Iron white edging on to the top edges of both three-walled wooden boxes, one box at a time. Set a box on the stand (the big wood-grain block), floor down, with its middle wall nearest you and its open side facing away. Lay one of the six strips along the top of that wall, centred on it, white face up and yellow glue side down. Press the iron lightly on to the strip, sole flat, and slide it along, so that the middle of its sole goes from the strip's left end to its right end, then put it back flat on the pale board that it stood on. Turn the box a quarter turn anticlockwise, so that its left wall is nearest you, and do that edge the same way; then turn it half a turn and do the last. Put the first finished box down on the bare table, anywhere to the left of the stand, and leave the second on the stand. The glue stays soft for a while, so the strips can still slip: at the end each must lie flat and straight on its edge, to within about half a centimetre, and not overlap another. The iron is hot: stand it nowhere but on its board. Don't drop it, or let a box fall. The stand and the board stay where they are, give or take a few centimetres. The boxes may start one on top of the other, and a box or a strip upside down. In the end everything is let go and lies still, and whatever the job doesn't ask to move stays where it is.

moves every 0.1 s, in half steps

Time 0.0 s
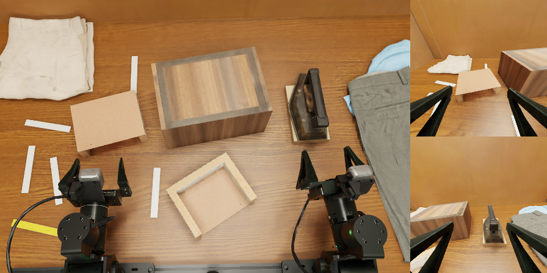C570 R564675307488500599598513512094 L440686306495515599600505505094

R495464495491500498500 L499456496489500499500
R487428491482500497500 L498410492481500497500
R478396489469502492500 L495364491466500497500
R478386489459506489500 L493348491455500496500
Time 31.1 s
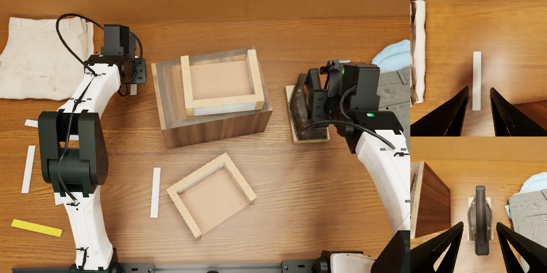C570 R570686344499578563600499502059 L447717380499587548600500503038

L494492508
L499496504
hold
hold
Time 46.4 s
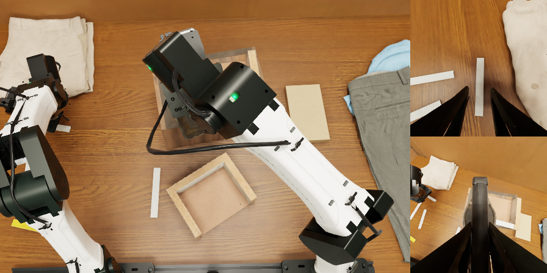C570 R492643331483578560595496532026 L388715342446584508517501599038

R496508501 L498498499
R496506501
R496506501
R496506501
R496506501
R499506502
R499506502
R499506502
R498518494501502502490
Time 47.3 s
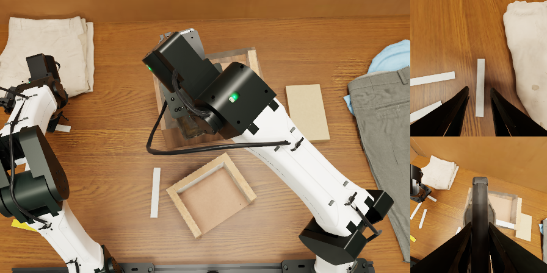C570 R492643331482578560595497532026 L387715342446584508517502599038

R499532488501504504490
R502546485
R514544477
R517540487498504499490
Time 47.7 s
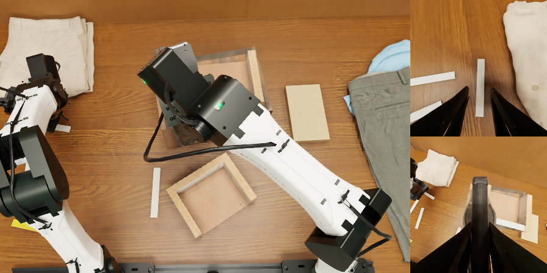C570 R489653330483579558595497532026 L387715342446584508517502599038

R513540494499506498490
R515524494
R516522491
R516522491497504497490
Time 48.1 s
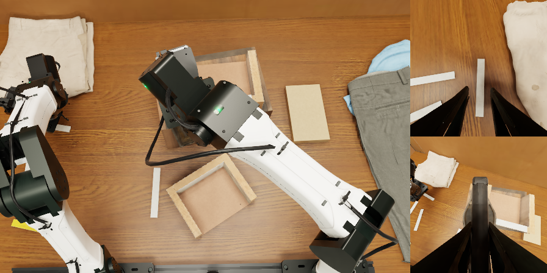C570 R489654330482578560595497532026 L387715342446584508517502599038

R516522491497504497490
R516522491495504495490
R517522493495504495490
R515522494495502495490
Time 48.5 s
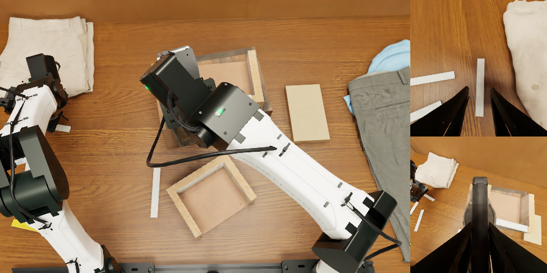C570 R489654330482577561595498531026 L388715342446584508517502599038

R513522494495502495490
R511520495494502493490
R505520496495500495490
R504520499495500495490
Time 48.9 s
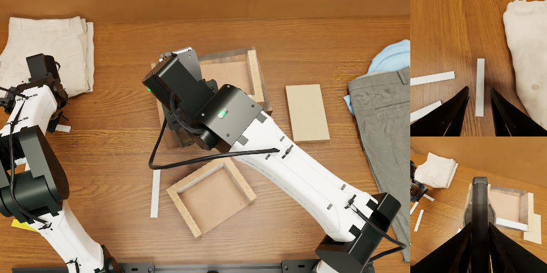C570 R490654330482577561595498530026 L388715342446584508517502599038

R503518497495500495490
R501518498496500495490
R501518498496500495490
R501518498496500495490
R501518498495500495490
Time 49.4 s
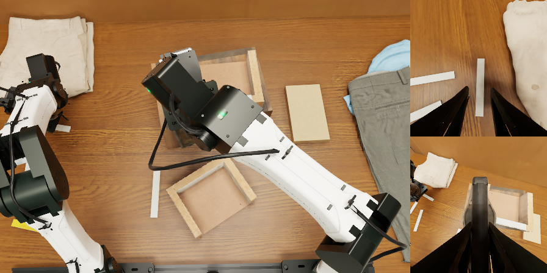C570 R490654330482577561595498530026 L388715342446584508517502599038

R518510499495498497490
R536502502
R551502504
R561500510
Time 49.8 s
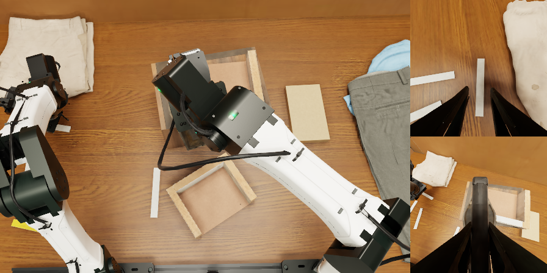C570 R495654328482578559595499530026 L388715342446584508517502599038

R566500513
R564500515
R563500518
R563500518503498495490
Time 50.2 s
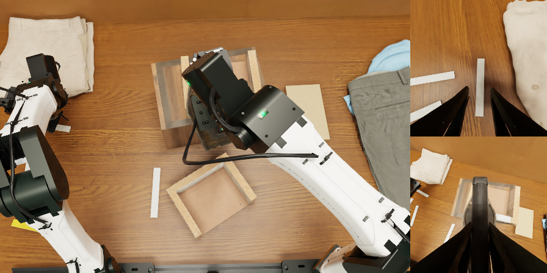C570 R504654329482579558595500530026 L388715342446584508517502599038

R563500518503498495490
R565500517503500495490
R566500519
R566498519503498495490
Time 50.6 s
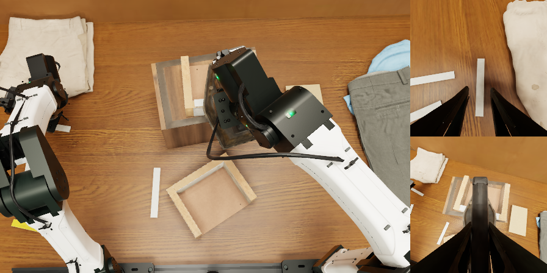C570 R514654329482580558595500530026 L388715342446584508517502599038

R564498519503498495490
R564498519505498495490
R563498518505498495490
R563498518505498495490
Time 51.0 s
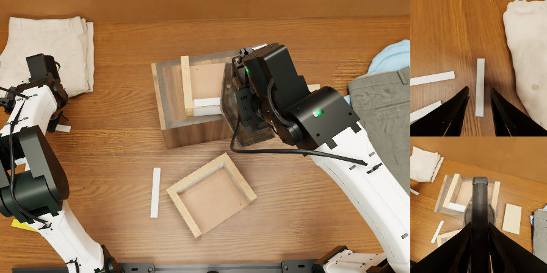C570 R523654330482580558596500530026 L388715342446584508517502599038

R561498518505498495490
R557498517505496495490
R538498516505496495490
R523498516505496495490
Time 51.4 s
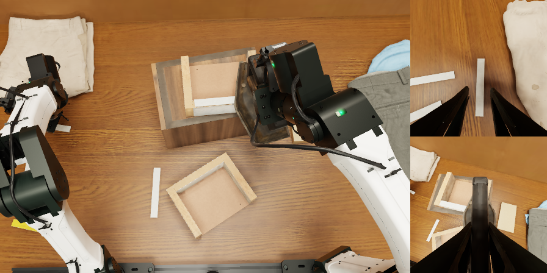C570 R530654331482580558596500530026 L388715342446584508517502599038

R511498516505496495490
R511498516505498495490
R511498516505498495490
R510498514505498495490
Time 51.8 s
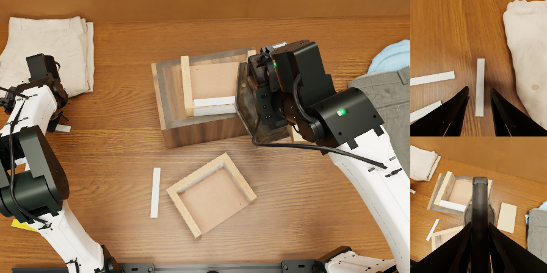C570 R531654331481580557595500531026 L388715342446584508517502599038

R508498514505500495490
R508498514505502496490
R508498512
R507498510
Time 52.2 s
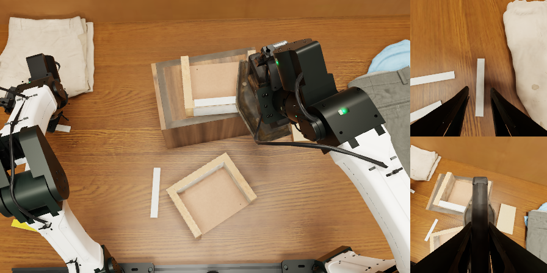C570 R531654332481579558595499532026 L388715342446584508517502599038

R506498507
R504498507
R504498505
R504498505
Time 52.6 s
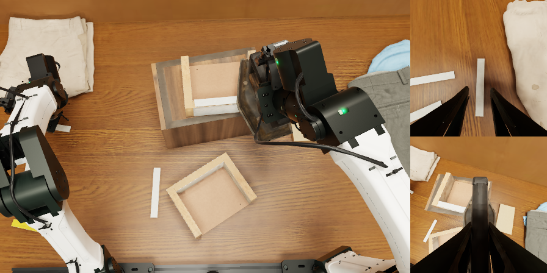C570 R532654332482579559595498531026 L388715342446584508517502599038

hold
hold
hold
R499456504504500501490
R496412509509500504490
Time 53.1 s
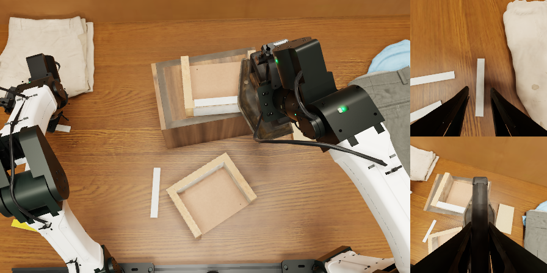C570 R532654333484580558595497530026 L388715342446584508517502599038

R512382499512500505490
R522356483517498510490
R518316484524498518490
R507286494528496525490
